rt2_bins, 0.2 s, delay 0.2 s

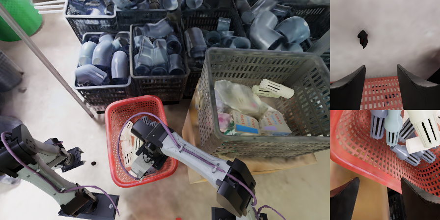R 235 59 346, -8 12 -99, 49 87 7, 62. L 201 483 125, 12 14 -98, 85 49 18, 48. Camera 55 25 1082, 46 3 -89, 11 -99 2

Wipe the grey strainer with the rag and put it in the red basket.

0 128 128 128 128 128 128 71 128 128 128 128 128 128 113
